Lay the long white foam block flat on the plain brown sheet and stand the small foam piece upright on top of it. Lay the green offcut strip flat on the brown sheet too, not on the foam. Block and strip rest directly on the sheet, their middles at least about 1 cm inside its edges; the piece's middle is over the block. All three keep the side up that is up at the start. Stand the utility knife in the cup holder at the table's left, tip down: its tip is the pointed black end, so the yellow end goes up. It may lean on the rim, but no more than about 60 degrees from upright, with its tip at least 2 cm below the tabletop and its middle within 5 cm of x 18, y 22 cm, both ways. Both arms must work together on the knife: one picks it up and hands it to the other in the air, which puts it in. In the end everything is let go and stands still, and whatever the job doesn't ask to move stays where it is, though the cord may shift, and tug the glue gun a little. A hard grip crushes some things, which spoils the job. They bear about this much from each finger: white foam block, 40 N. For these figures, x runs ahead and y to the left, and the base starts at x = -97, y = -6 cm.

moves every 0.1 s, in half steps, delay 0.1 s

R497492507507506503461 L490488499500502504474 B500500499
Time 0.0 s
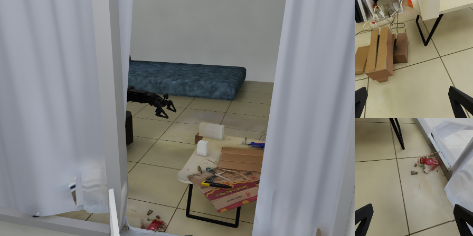C520 R418693666565555448447483417099e316669725 L492692784576553463449513415099e395669851

R495482510510514505461 L479480496501506506473
R499456524518522503475 L466448490500512507485
R497444533524530504500 L454438493501514513500
R499426533525536503500 L446420496501516513500
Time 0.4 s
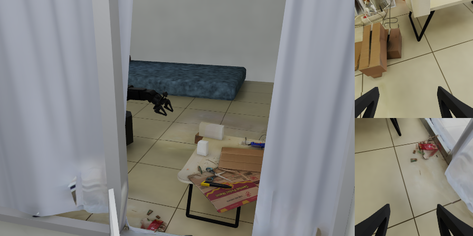C520 R414693670552567448438488422058e319670729 L487688782569560459444508418071e395669852

R502420534528536504500 L440412495501518513500
R506422529524534501500 L449414497501516509500
R501430525522532501500 L455426500501514509500
R502450518517524501500e545494500 L471448502501510506500
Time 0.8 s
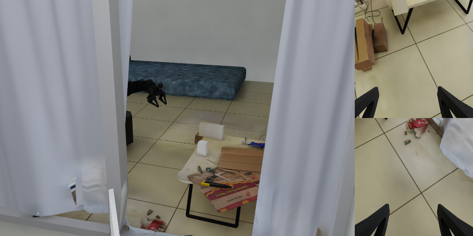C520 R411682678532582453421496439059e331671736 L475674781554570453434501425071e395668854

R506460510511516498500e531494493 L485458502500506500500
R504476500 L497474502
R507482496 L506482501
R504488495 L507492503
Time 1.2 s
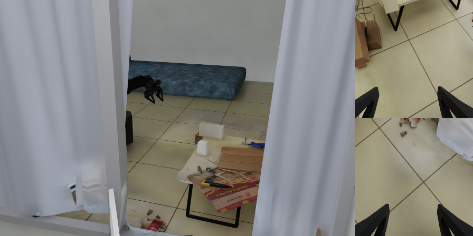C520 R411678681526586457415499447059e337670737 L471669780549572451431498428071e396668855

R504488495 L507492503
R504488495 L504494502
R506488494 L503494501
R505490497
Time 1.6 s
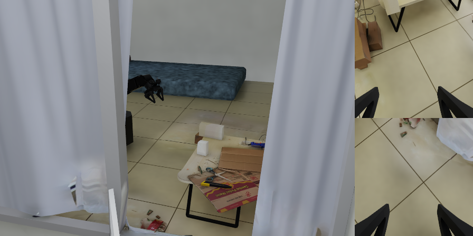C520 R411678680526586457415500447059e337670737 L471668781550571451431499428071e396668855

R503492498
hold
hold
B505500500
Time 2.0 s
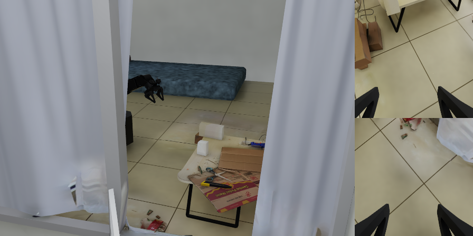C520 R411677680527586456415500447059e338670736 L471668781550571451431499428071e397668855

B510500501
B515499501
B519499502
B520499502
B521499502
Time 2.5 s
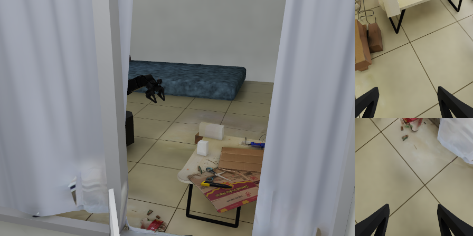C520 R414677679527586456415500447059e340670735 L474668779550571451431499428071e399668854

B521499502
B520499502
B520499502
B520499503
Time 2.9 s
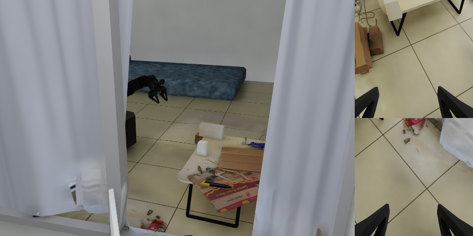C520 R418676676527586456415500447059e345670732 L478668777551571451431499428071e403668851

B520499503
B520499503
B520498502
B520498502
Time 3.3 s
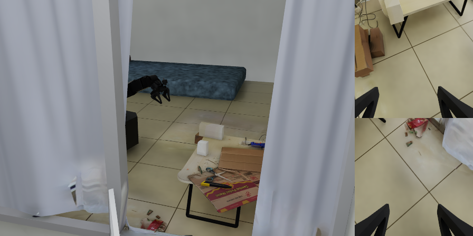C520 R424676674528586456415500447059e349670729 L483668775551571451431499427071e407668849

B520498502
B521499503
B521499503
B521499503
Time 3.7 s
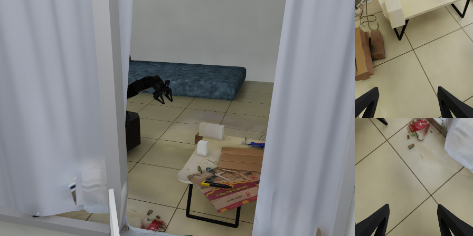C520 R428676672528586456416500446059e353670727 L487668773551571451431499427071e411668847

B520499502
B520499502
B520499502
B520499503
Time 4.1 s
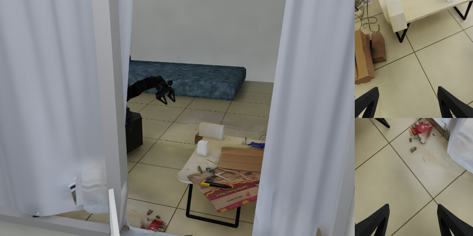C520 R433676670528586456416500446059e358670724 L491668771551571452432499427071e415668844

B520499503
B520499503
B520498502
B520498502
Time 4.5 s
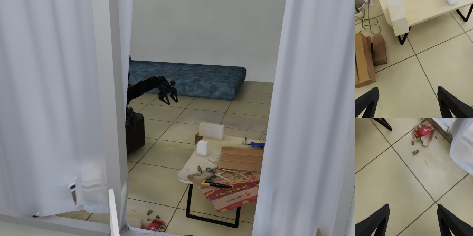C520 R438676667528586457416500445059e363670722 L496668769551571452432499426071e419668842

B520498502
B520499502
B520499503
B521499503
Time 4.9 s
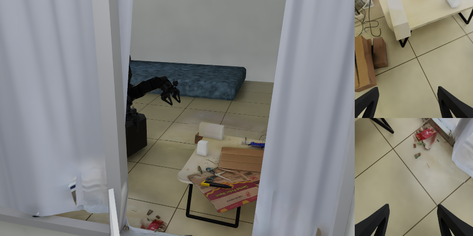C520 R442676665528586457416500445059e367670719 L499668767552571452432499426071e423668840

B521499502
B521499502
B520499503
B520499503
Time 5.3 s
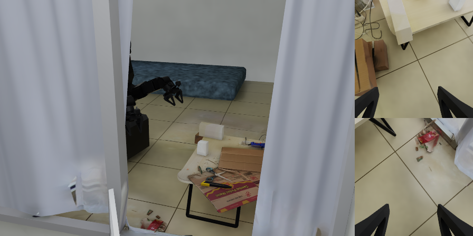C520 R447676663529586457417500445059e371670717 L504668765552571452433499426071e427668837

B520499502
B520499502
B520499502
B520499503
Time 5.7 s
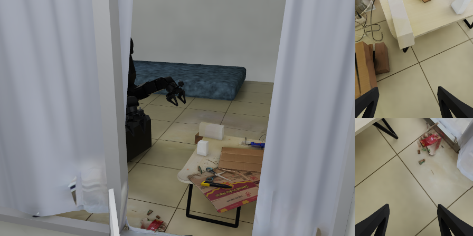C520 R451676661529586457417500444059e376670714 L508668763552571452433499426071e431668835

B520499503
B520499503
B520499502
B520499502
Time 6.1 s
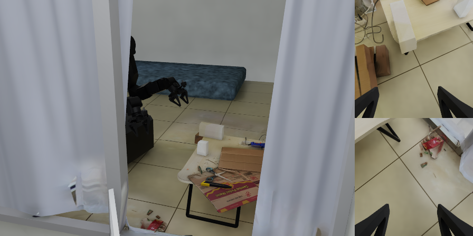C520 R456676659529586457417500444059e380670712 L512668762552571453434499425071e434668833

B520499502
B520499502
B520500502
B521500503
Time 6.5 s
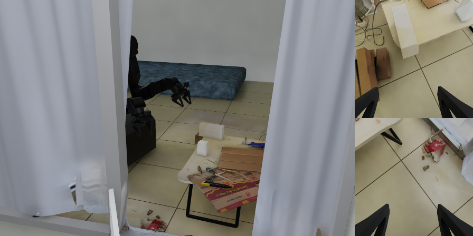C520 R461676656529586457417500444059e385670709 L517668759553571453434499425071e439668830

B521500503
B521500502
B521500503
B520500502
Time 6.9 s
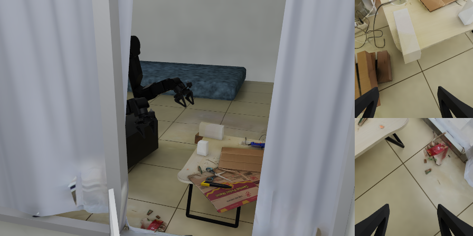C520 R466676654529586457418500443059e389670707 L521668758553571453434499425071e442668828

B520500503
B520500503
B520500502
B520500502
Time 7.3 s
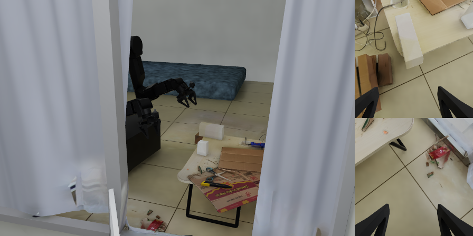C520 R471676652529586457418500443059e394670704 L525668756553571453435499424071e446668826

B520500502
B520500503
B520500503
B520500502
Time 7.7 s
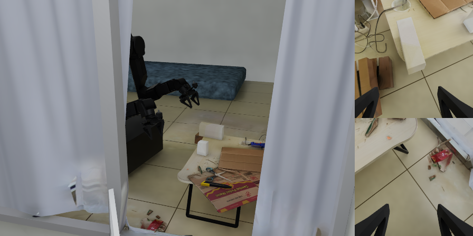C520 R475676650530586458418500443059e398670702 L529668754553571454435499424071e450668824

B521500502
B521500502
B521500503
B520500503
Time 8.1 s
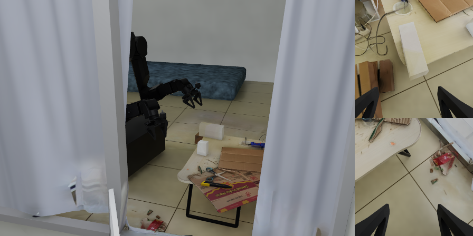C520 R480676648530586458418500442059e403670699 L534668752553571454435499424071e454668822

B520501503
B520501502
B520501502
B520500502
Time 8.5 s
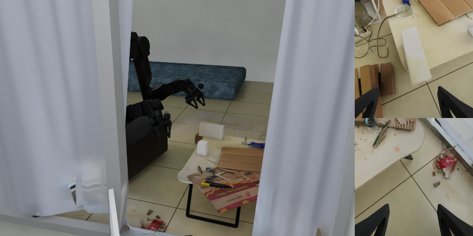C520 R485676646530586458419500442059e407670697 L538668751554571454436499424071e458668820

B520500502
B520500503
B520500503
B521500503
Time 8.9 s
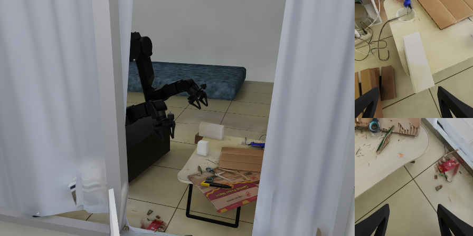C520 R490676644530586458419500441059e412670695 L542668749554571454436499423071e462668818

B521500502
B521500502
B521500502
B520500503
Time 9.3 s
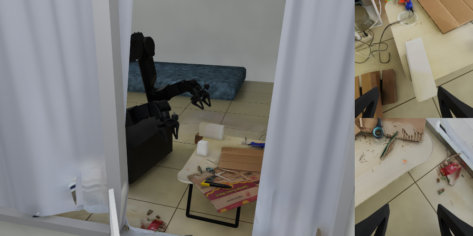C520 R495676642530586458419500441059e417670692 L547668747554571455436499423071e467668816

B520500502
B520500503
B520501503
B520501502
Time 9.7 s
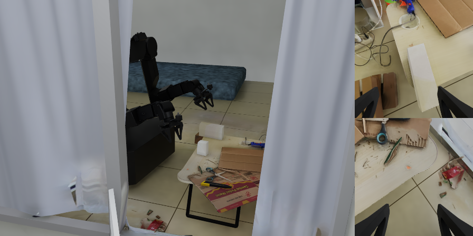C520 R499676640531586458419500441059e421670690 L551668745554571455437499423071e471668814

B520501502
B520500502
B520500503
B520500503
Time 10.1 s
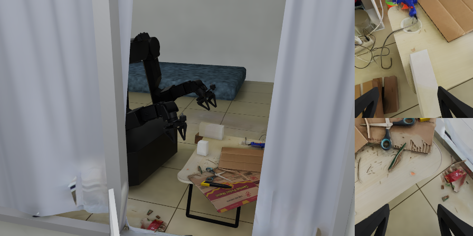C520 R504676639531586458420500440059e426670688 L555668744554571455437499422071e475668812

B521500502
B521500502
B521500503
B521500503
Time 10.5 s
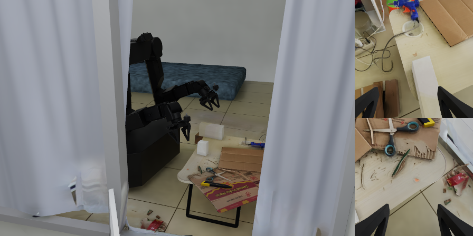C520 R509676637531586459420500440059e431670686 L560668742555571455437499422071e479668810

B520500502
B520500502
B520500502
B520500503
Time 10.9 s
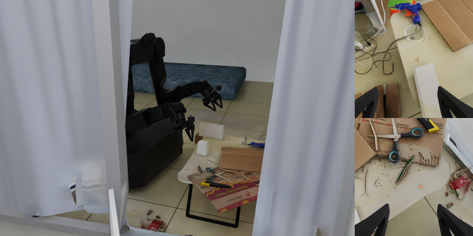C520 R514676635531586459420500440059e435670684 L564668740555571456438499422071e483668807

B520500503
B520500503
B520500502
B520501502
